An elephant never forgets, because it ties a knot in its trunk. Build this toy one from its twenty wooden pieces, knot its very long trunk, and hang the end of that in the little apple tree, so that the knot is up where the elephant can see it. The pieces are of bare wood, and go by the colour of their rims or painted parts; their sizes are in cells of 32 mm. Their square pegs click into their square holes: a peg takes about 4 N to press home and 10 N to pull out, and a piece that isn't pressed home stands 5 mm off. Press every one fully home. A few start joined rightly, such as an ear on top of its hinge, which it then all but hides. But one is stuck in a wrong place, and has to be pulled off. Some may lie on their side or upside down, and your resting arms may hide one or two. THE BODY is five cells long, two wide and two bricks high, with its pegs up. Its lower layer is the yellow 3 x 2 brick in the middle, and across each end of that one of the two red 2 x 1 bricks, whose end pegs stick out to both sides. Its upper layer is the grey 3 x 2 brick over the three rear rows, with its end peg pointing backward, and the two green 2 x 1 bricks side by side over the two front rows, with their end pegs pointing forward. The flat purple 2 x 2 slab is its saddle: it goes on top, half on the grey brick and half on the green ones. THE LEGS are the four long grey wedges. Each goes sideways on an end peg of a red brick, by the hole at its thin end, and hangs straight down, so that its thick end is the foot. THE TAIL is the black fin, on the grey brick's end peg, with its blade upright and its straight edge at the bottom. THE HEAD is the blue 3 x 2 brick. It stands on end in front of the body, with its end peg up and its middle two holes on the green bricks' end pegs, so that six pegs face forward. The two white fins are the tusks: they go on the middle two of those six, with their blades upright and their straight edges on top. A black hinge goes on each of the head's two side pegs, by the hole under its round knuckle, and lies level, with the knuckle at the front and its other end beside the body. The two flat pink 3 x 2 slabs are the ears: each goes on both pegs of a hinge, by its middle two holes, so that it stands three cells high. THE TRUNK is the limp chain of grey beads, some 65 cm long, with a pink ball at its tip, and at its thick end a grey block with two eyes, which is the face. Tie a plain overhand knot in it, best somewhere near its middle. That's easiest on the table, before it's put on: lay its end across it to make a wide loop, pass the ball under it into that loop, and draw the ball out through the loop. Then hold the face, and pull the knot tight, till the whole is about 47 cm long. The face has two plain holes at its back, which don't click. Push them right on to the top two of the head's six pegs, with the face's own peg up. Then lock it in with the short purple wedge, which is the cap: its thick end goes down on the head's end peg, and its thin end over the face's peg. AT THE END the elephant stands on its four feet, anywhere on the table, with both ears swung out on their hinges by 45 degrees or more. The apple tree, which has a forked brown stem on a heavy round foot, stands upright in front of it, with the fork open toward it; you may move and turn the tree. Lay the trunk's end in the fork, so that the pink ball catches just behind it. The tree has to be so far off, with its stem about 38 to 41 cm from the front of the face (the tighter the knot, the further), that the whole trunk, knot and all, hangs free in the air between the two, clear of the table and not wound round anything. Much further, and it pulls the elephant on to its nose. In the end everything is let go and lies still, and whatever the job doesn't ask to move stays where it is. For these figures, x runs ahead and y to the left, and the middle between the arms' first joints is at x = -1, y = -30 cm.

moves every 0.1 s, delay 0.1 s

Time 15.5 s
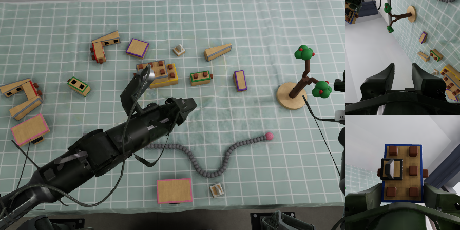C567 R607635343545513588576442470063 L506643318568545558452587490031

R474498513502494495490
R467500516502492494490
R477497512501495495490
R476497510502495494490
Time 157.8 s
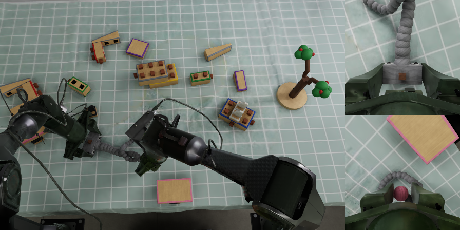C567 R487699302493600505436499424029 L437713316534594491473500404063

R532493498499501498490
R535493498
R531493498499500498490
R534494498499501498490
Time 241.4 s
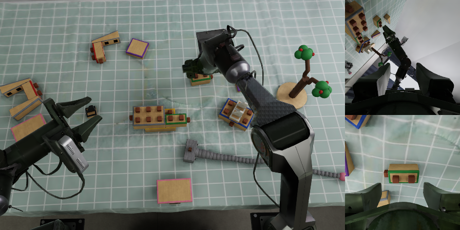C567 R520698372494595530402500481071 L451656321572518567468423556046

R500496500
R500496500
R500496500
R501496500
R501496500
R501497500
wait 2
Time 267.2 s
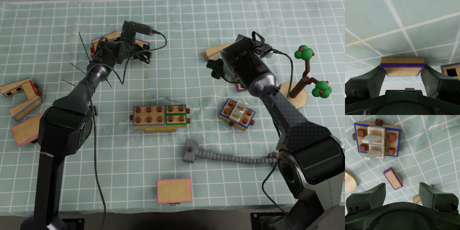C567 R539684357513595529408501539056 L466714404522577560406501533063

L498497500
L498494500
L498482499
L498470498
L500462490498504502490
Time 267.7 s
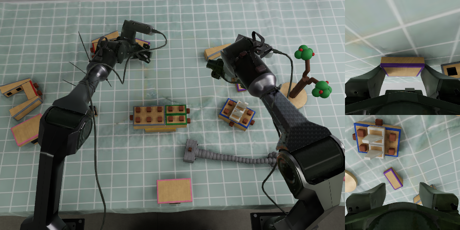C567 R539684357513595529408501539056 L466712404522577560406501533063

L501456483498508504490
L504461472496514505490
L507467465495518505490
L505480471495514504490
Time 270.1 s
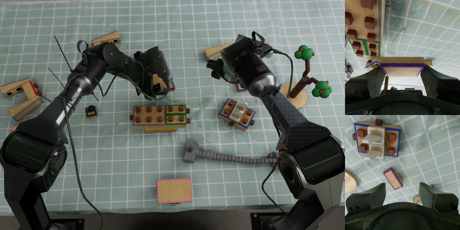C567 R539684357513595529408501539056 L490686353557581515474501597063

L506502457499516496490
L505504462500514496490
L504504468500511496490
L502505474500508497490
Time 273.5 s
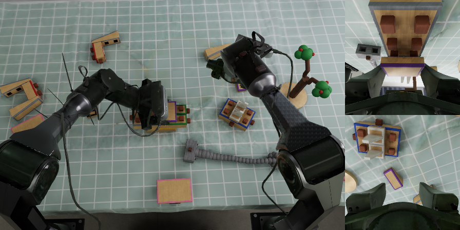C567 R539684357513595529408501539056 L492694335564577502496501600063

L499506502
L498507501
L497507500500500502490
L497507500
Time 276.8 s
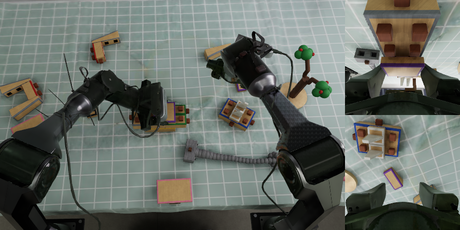C567 R539684357513595529408501539056 L491697335564577502497500600063

L492541494496502508490
L491544493496502509490
L490546492495502509490
L489547492495503510490
L488547492496503510490
L487548491496503510490
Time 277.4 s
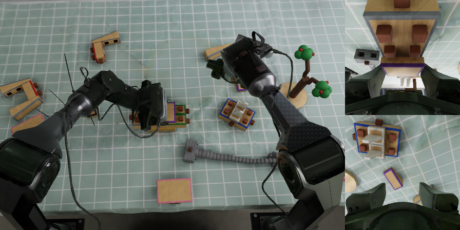C567 R539684357513595529408501539056 L491697335563577502497500600063

L487547491495503510490
L487546491495503510490
L487544491495503510490
L487544491495503510490
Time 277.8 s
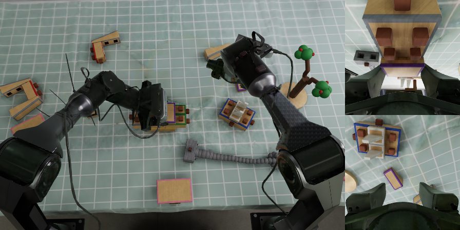C567 R539684357513595529408501539056 L491698335563578502497500600063

L487544491495503510490
L487544491495503510490
L487543491495503510490
L487543491495503510490
L486543491495503510490
L486543491495503510490
L486543491495503510490
L486543491495503510490
L486543491495503510490
L486543491495503510490
L486543491495503510490
L500500500500500500490
hold
L498509498
L497509497
L497509497
L497509497
L497509497
L498509498
L498509498
L498509498
L497509498
L497509498
L497509498
L499512497
L501515497498501502490
L502517497498500502490
L501524496497500504490
L500530495497501505490
L498537493496501506490
L496542491495502508490
L495545490495502508490
L494546490495502509490
L493547490495502509490
L493548489495503510490
L491550489495503510490
L490552488495503511490
L489554487494503511490
L488554487494503512490
L488553487494503512490
L488553487494503511490
L488552487494503511490
L487552487494503511490
L487551487494503512490
L487551487494503511490
L487551487494503511490
L486551487494503511490
L486550487494503511490
L486550487494503511490
L486550487494503511490
L486550487494503511490
L486550487494503511490
L486550487494503511490
L500500500500500500490
hold
L498509498
L497509497498500502490
L496508497498501502490
L496508497498501502490
L497508497
L498509497
L498509497
L497508498
L497508498
L497508497
L497509498
L497509498
L497509497
L498510497498500503490
L498510497498500503490
L497511497498500503490
R499501504500501502483 L497510497498500502516
R498503508499503504483 L497510497498500502516
R496507517499508509492 L497509496497500502513
R494512523498511513500 L499500499
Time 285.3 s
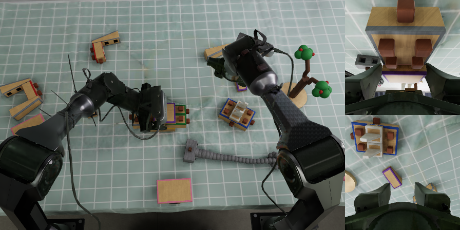C567 R539683359511595530409498541040 L490701335561579500498502600077

R494517528497514516500 L498486501
R495518531497516517500 L497478501
R496518533497516518500 L493469504499498500500
R497517534498516518500 L489460508499496501500
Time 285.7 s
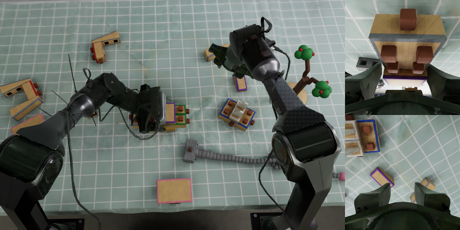C567 R537687368499596527418484554040 L489701334560580499497503600077

R498516534498516519500 L485463515497490503500
R499516534498516519500 L482469521495485506500
R502515535499515519500 L480477525494481507500
R503515535499515519500 L479482527494479508500
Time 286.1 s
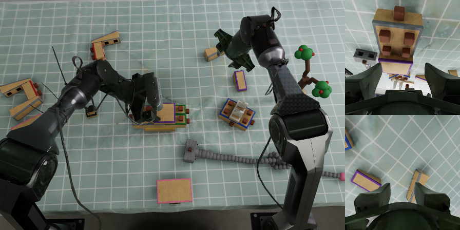C567 R537691380484595527434470569040 L484693340555583503486506599077

R506515534499515519500 L479491527494478508480
R507514534499515519500 L479497527494477508480
R509513533500515519500 L479501528495477507490
R510512531500514519500 L479503530496476506500
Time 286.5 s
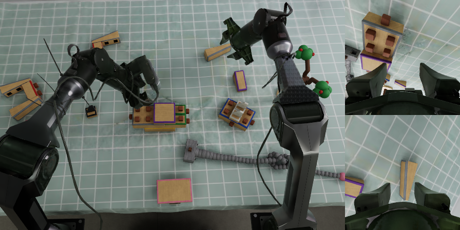C567 R540695393468590531457458580040 L476692350544589510459510590058

R509510524500511515500 L479503531497476506500
R507507518500508511500 L479503531498476506500
R502505510500504506500 L478501531499476505500
R499504505500502504500 L478501532500475505500
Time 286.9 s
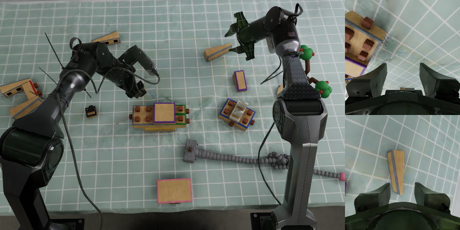C567 R543697399460585534472453584040 L468697358533593515436510576058

R498504502 L477499533502475504500
R498504501 L477499534503474504500
R499505501 L477498535504474503500
R499505501 L476497535505474502500
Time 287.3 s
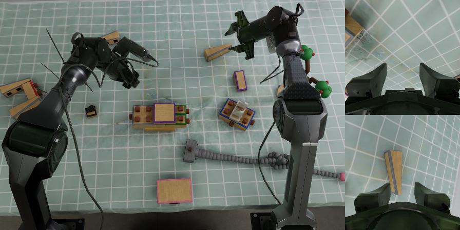C567 R543697399459585535473453584040 L461700366523595520420507559058

R500505501 L476496534506475502500
R500505501 L475495534506475502500
R500505501 L475494534507475501500
R499505501 L475494533508474501500
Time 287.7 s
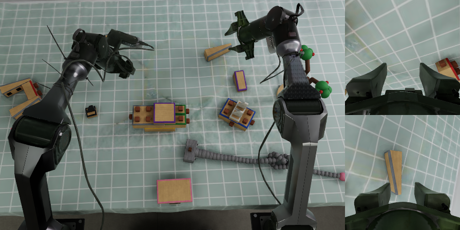C567 R543697399459585535473453584040 L453702375511596527406501535058

R499505501 L475493533509475500500
R499505501 L474492532509475500500
R500505501 L475491531510476500500
R500505501 L477490528510478500500
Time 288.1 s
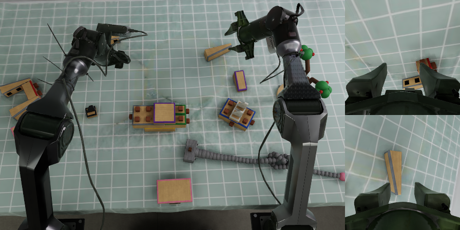C567 R542697399459584535473453584040 L445704384500594534400497509058

R500504501 L482489523509483499500
R500502501 L485488520508486499500
L488487518508488498500
L489487516508490499500
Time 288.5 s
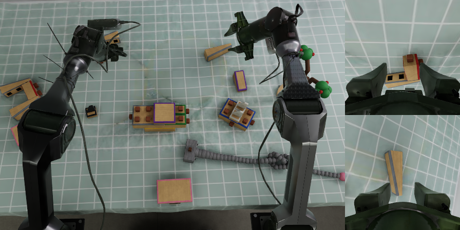C567 R542698400459584534474453584040 L438705390492592539401496488058

L491488514507491499500
L492488514507492499500
L494487512506494499500
L494487511506494499500
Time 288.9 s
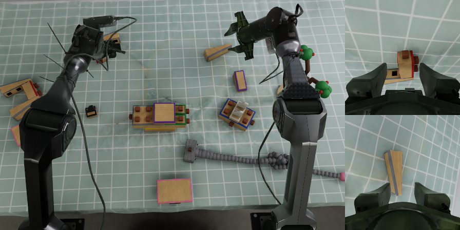C567 R542698400459584534474453584040 L436705393488590541402496480058

L494487511506494499500
L494487511506494498500
L495487509505496498500
L497487508505498499500
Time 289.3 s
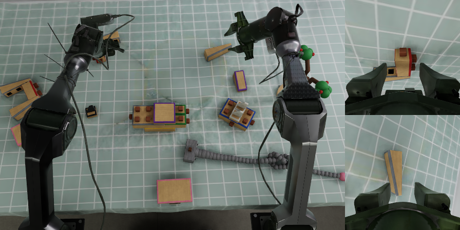C567 R542698400459584534474453584040 L434706394486590542403496476058

L499486507505499499500
L500487507504499499500
L500487506504499499500
L500487505504499499500
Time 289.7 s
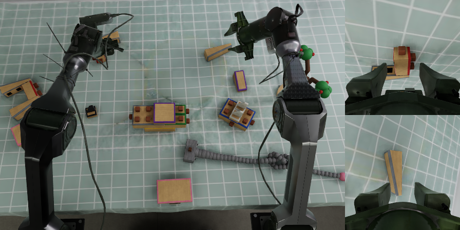C567 R542698400459584534474453584040 L434705394486589543403497475058

L500488505504499499500
L500488505504499499500
L500488504503499499500
L500488504503499499500
L500488504503499499500
L499488504503499499500
L500488504503499499500
L500488504503499499500
L499488504503499499500
L499488504503499499500
L500488504503499499500
L500488504503499499500
L500488504503499499500
L500488504503499499500
L500488504503499499500
L500490503503499499500
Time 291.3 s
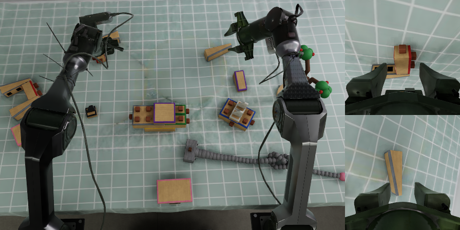C567 R542698400459584534474453584040 L434704395486589544403498475058

L499492502
L499493501
L499493501
L500493501
L500493501
L500493501
L500493501
L500493501
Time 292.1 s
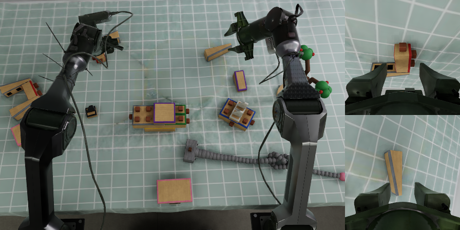C567 R542698400459584534474453584040 L434704395486589544403498474058

L500495501
L500497501
hold
hold
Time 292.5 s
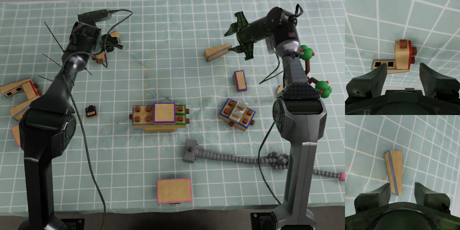C567 R542698400459584534474453584040 L434702396486588546403499474058

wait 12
R499505501 L499503502
R499510502 L499506503
R498517503 L499511505
R496521504 L499514507501500500500
R496521504 L499515507
R495516503 L499514505
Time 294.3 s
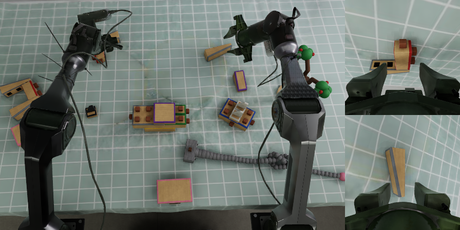C567 R543703401459584534474453584040 L433704397486587547403499474058

R495512502 L499513503
R495509502 L500512503
R495509502 L500512502
R495509502 L500512502
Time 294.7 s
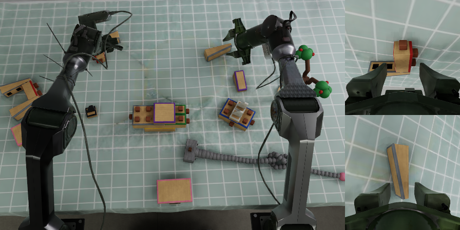C567 R543707401459584535474453584040 L433706398486587547403499474058

R495509501 L500509503
R495508501 L500508503
R495507501 L500508503
R495504500 L500507502
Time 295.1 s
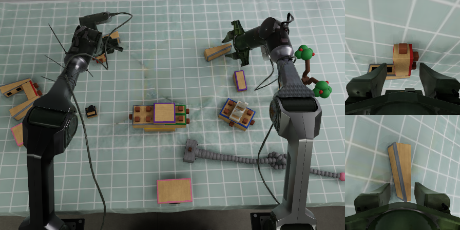C567 R542710402459584535474453584040 L433708398486587547403499474058

R496502500 L500506502
R496501500 L500505501
R497500500 L500505501
R496500500 L500505501
R496500500 L500505501
R496500500 L500505501
R497500500 L500505501
R497500500 L500505500
R496500500 L500505500
R496500500 L500504500
R496500500 L500504500
R497500500 L500504500
R496500500 L500503500
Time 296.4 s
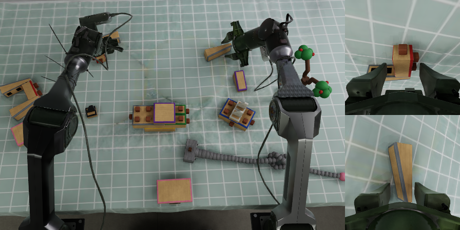C567 R542711402459584535474453584040 L433709399486587547404499474058

R496500500 L500502501
R496500500 L501501501
R497500500
R497500500
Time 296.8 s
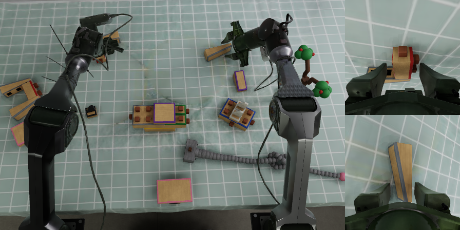C567 R542711402459584535474453584040 L432710399486587546404499474058

R497500500
R497500500
R498500500
R498501500
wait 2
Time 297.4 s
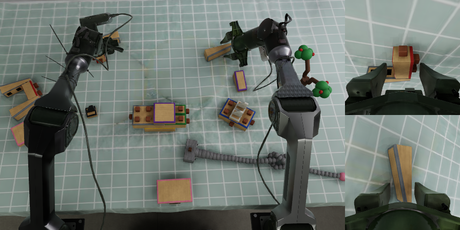C567 R541711402459584535474453584040 L432710399486587547404499474058

hold
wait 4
R500500500500500500460 L500500500500501500460
R500499500500500500460 L500500500500501500460
R500500500500500500476 L500500500500501500460
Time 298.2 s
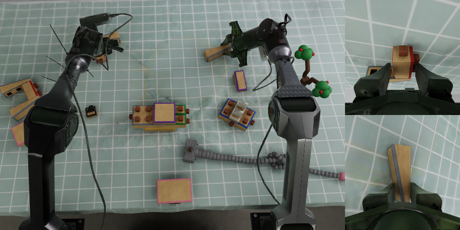C567 R541710402459584535474452584023 L432710399486587547404499474037

R500501499499500499479 L500500500500501500470
R501501499499500499479 L500500499500501500470
R501501499499500499479 L500500500500500500470
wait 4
R501498498 L500496499
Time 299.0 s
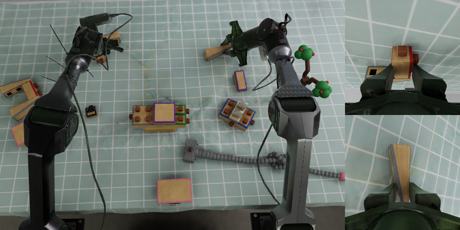C567 R541710402459584535474452584022 L433710399486587547404499474031

R501495497 L501493499
R501485493 L501481497
R502476490 L501469495501500499490
R501463486 L503456486501502500490
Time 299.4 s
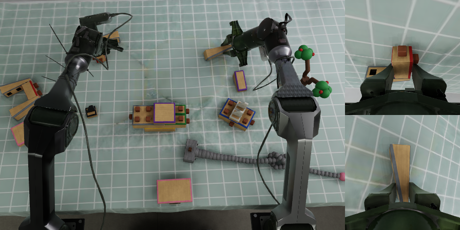C567 R541709401460585534474454585019 L432708398486588546404498474031

R500452485502499500482 L505446478502503500490
R496458490506498499482 L509452469501503500490
R493468496508496498482 L512464462500503500490
R491479500509495498490 L515476461499503500490
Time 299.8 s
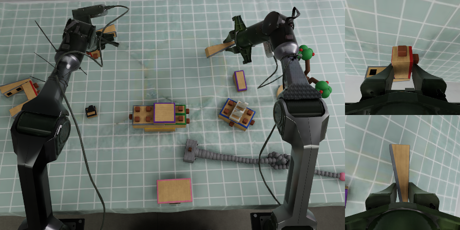C567 R540698397459584535472452583019 L433692391487587548403498476031

R487487505512494496490 L517483460500504500490
R485490508515493495490 L516483461501503500490
R484491511516493495490 L516483462502503500490
R484490511517493495490 L514485461503503499490
